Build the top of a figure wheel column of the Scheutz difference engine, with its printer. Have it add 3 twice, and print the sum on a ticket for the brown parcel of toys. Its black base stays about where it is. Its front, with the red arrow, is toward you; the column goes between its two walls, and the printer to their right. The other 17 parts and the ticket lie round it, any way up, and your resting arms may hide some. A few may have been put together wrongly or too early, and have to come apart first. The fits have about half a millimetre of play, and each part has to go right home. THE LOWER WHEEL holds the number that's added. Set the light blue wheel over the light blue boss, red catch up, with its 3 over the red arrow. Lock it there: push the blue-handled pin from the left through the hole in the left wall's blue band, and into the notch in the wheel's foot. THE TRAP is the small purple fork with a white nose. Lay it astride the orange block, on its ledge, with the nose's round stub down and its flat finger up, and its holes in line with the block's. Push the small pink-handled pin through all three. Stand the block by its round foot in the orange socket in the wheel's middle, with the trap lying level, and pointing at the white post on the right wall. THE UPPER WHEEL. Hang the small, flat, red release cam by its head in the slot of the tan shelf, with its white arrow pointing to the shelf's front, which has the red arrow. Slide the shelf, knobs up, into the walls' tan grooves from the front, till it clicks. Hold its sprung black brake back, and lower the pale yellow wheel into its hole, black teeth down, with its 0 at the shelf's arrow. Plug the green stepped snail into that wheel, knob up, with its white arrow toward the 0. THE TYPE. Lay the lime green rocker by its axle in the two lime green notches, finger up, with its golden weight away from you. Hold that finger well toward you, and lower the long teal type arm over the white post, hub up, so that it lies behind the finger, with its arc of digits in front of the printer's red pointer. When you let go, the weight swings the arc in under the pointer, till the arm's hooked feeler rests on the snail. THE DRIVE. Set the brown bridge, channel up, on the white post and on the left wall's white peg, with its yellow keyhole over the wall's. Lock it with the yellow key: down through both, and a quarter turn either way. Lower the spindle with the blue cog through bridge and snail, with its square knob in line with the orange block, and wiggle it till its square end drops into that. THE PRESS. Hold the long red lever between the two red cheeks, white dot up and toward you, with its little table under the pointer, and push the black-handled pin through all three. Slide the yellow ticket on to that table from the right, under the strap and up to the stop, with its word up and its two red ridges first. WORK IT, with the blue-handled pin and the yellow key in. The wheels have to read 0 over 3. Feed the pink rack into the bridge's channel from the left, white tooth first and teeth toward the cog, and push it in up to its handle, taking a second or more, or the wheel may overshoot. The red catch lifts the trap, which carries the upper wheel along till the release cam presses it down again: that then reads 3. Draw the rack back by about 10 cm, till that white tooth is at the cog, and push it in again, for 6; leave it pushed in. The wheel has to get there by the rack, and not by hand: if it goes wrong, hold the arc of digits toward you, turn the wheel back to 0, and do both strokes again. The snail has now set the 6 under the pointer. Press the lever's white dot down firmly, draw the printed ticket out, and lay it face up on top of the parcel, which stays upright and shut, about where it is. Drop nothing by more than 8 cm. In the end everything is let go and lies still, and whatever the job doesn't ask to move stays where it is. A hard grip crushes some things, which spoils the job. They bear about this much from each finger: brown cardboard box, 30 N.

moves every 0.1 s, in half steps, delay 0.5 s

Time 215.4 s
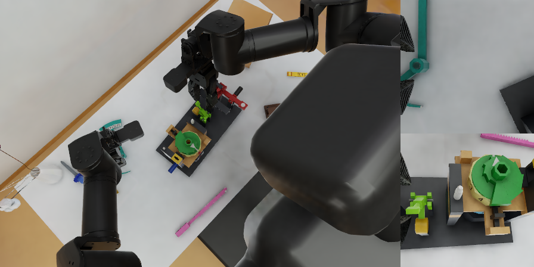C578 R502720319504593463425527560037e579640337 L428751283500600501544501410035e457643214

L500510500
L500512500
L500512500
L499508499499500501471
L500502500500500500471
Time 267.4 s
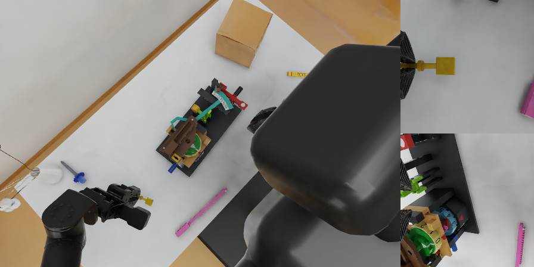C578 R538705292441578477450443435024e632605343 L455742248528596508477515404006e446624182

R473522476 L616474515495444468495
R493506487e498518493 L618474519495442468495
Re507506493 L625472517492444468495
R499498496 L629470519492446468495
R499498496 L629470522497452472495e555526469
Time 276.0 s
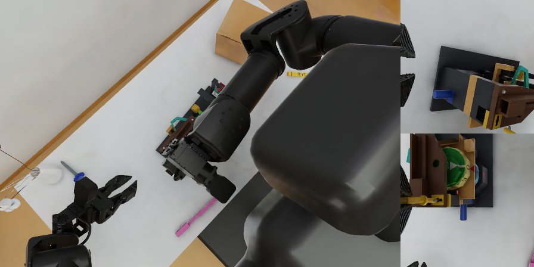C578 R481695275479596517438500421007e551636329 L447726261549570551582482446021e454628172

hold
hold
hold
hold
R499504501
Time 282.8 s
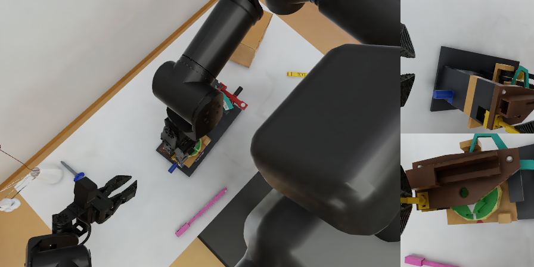C578 R480706275483597481572499430011e535603340 L446727260548573549581485443023e454627172

R499464510e512500511 L460516492500536555500
R499488499 L463516492500538555500
R503500497 L467518488498538554500
L469518489498536554500
L470518488498536554500
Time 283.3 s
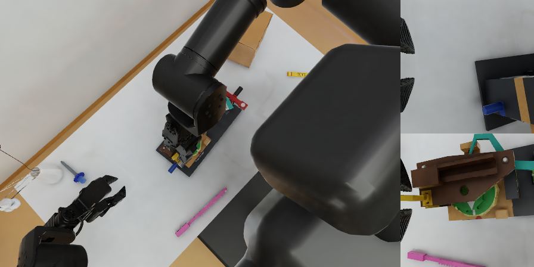C578 R482698277483597481572499431022e536601341 L432733258524589539562517423031e452625172

L472520489497536552500
L471522486497536552500
L472522489500536552500
Re504512499 L470526485498536551500
Re504512499 L463530481497536552500
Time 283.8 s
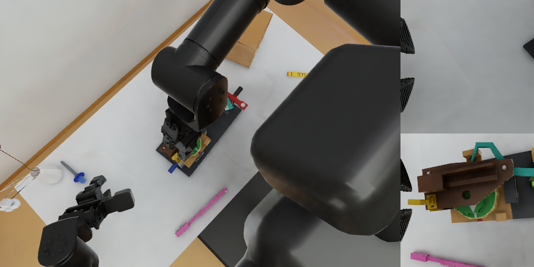C578 R482697277482597481572499430022e537601342 L420736256486592537516539409031e452622169

L457532484497532552500e534548511
L454538484497530550500e537556522
L460542495498520531500
L465542508497510514500
L476518516502504507500
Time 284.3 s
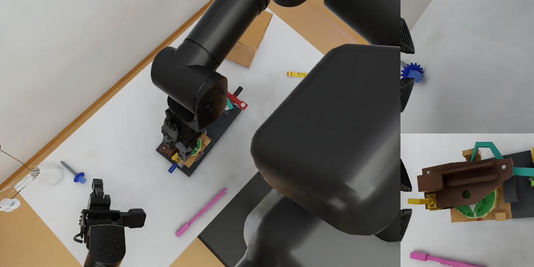C578 R482697277483597481572499430022e537602342 L408740255455576547464533413031e456627170

L490504504
hold
hold
hold
hold
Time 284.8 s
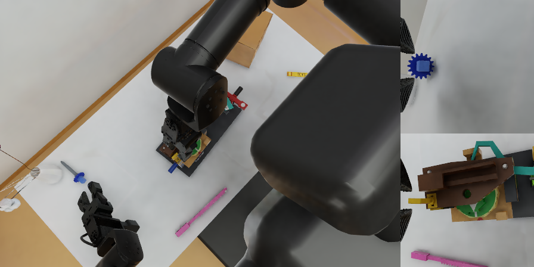C578 R482697277483597481572499430022e538603342 L398748256445564554443520420031e461638176

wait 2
L492510509
L483520517500498503500
L488514516
L490512513
L486514512
L488514516
L489512512
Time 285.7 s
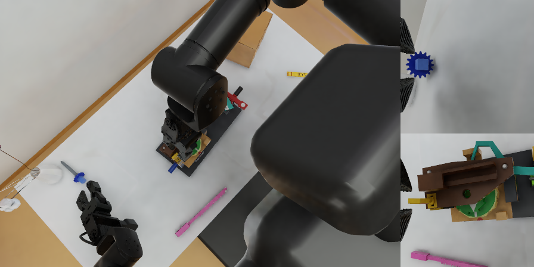C578 R482697277483597481572499430022e538603342 L397750257444563554443519420031e462640179

L492508509
L493508507
L493508507
L493508507
L493508507
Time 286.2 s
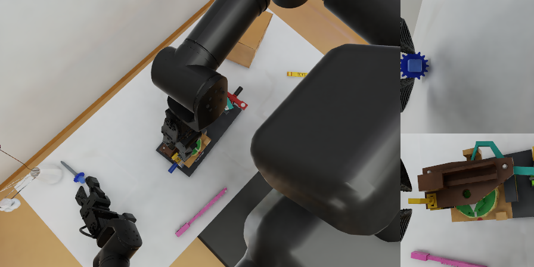C578 R482697277483597481572499430022e538603342 L394754260444563554444519420031e463644185

L496506507
L497502503500500500475
L500500500500500500475
L500502500500500500482
L500502500500500500491
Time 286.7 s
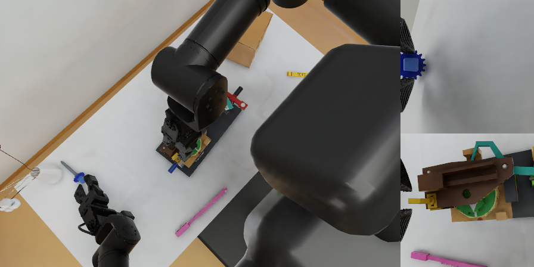C578 R482697277483597481572499430022e538603342 L392755261444563554444519420031e464645189

L501502501500500500491
L503500500500500500491
hold
hold
hold
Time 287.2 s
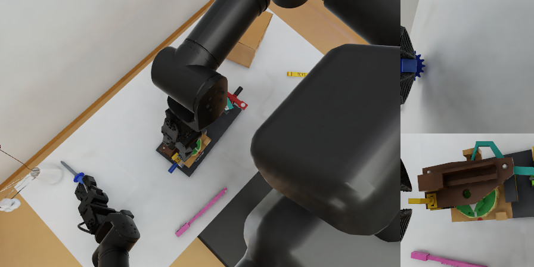C578 R482697277483597481572499430022e538603342 L392756262444562554444519420016e464646190

hold
R513504521 L501474499
R528508543 L501446499
R548514571 L530422512497500492490
R560518591 L564412526494498483490
R569520608 L588402541491498478490
R573520612 L597404541488496472490
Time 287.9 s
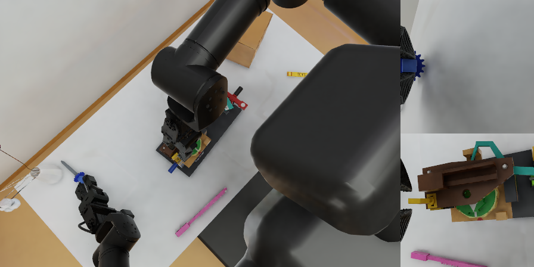C578 R482697279482596481572499430022e541602345 L393754262444563554444519419016e462643187

R574520613 L597400546488496469490
R574520613 L590398548488496469490
R573520609 L587396548487496468490
R570518603 L586396546484494465490
R555514581 L586394549484494465490
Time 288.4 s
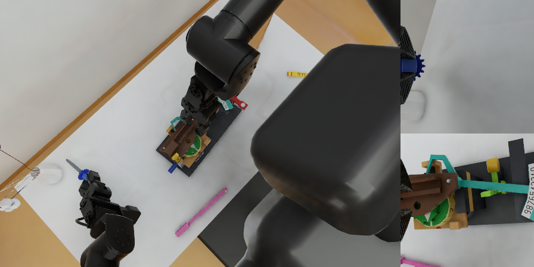C578 R497702301482596480572499431022e560599355 L409734265453576544451519415016e454629174

R542510563 L584396551485494464490
R522504532 L587400551484494462490e493532554
R509500511 L584398551484492462490e496538565
L589400549487492462490
L586400546485492464490
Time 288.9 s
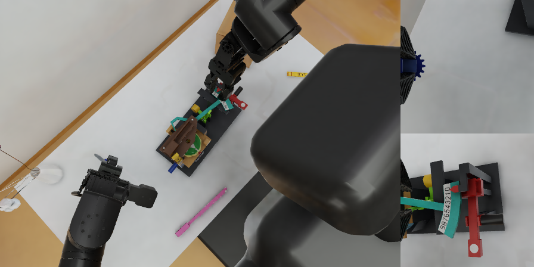C578 R513707326482597481572499431022e582593362 L434711272480595526464517408016e447622176

L590402545484492465490
L589404546485492466490
L600416543487494468490e487494579
L607426542487494471490e482480577
L594490521488496478490
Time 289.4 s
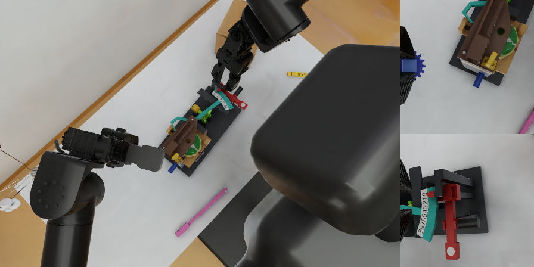C578 R516707331482597481571499430022e587591362 L459688281515599506476510403016e445627192

L582550507491498480490
L554574493490498485490
L527570495494498492490e497496497
L507538498e487484496
L494510494
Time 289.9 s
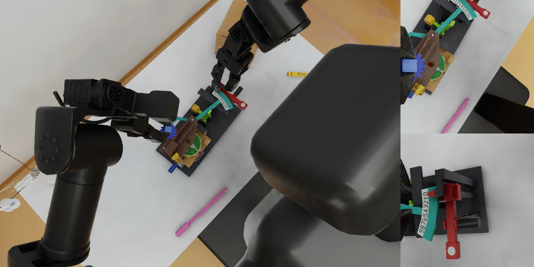C578 R516707330482597481572499430022e587591362 L484671290542591496485502401016e444629208

hold
hold
hold
hold
hold
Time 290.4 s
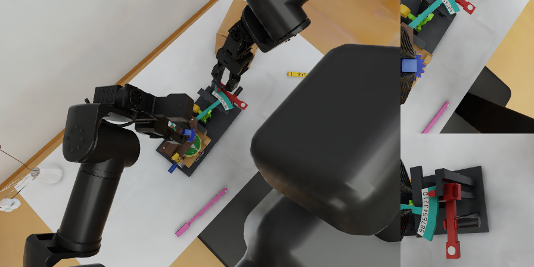C578 R516707330482597481572499430022e587591362 L492684289549587492486499401016e446632210

L497504500499502501490
L494510500499504504490
L494512503502502507490
L496508501e480472506
Le480472506
L492500500
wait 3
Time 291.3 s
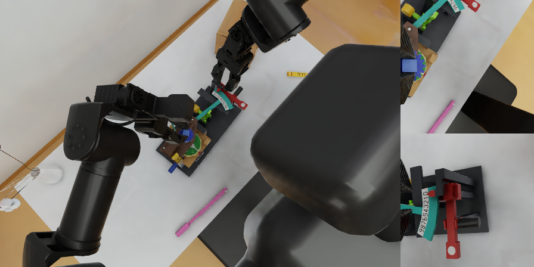C578 R516707330482597481572499430022e587591362 L491686289546588492485499401016e445630210

hold
L501502501499502501490
L501504501
L500506500
L499508499e487482502
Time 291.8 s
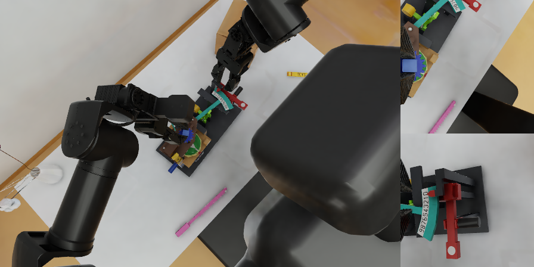C578 R516707330482597481572499430022e587591362 L490686289545589492485498401016e443628211

L500510500e486478503
L493508499
L496514499
L499518499
L497522497
L497522497e496492501
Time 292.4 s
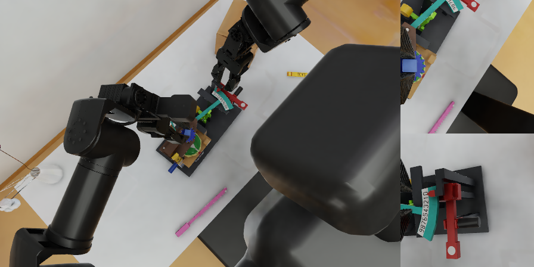C578 R516707330482597481572499430022e587591362 L491687289545589491484498401016e442627212

L499522499e494490503
L496520499
L497520497
L499522499
L499524499
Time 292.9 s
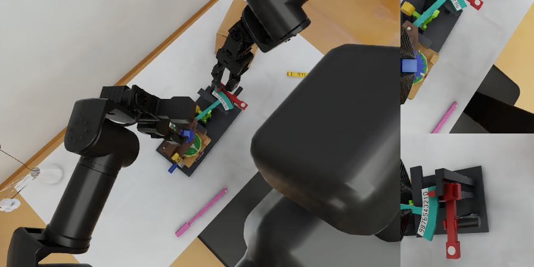C578 R516707330482597481572499430022e587591362 L491691289545589491484498401016e442626212

L499522499
L499522499
L499522499
L499522499
L499522499
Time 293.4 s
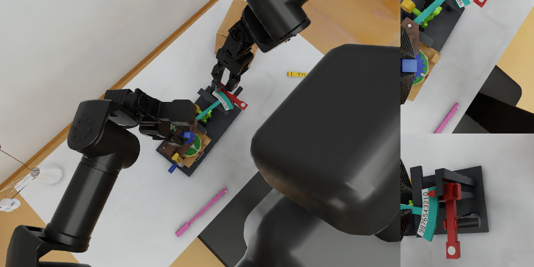C578 R516707330482597481572499430022e587591362 L491696289545589491484498401016e442626212

L499522499
L499522499
L499522499
L499522499
L499520499
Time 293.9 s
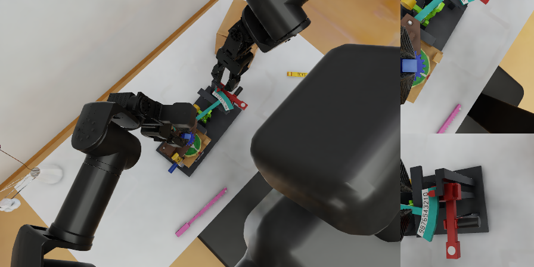C578 R516707330482597481572499430022e587591362 L491700289545589491484498401016e442627213

L499518499
L499516499
L499512499
L499512499
L499514499
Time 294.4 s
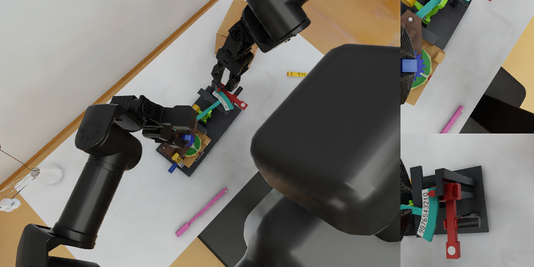C578 R516707330482597481572499430022e587591362 L491705289545589491484498401016e443628213

L499514499
L499514499
L499514499
L499512499
L499510499
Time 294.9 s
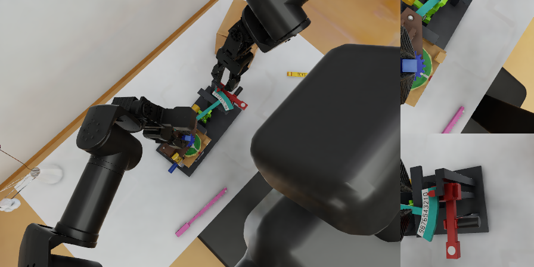C578 R516707330482597481572499430022e587591362 L491707289545589491484498401016e444629213

L500500500
hold
hold
hold
hold
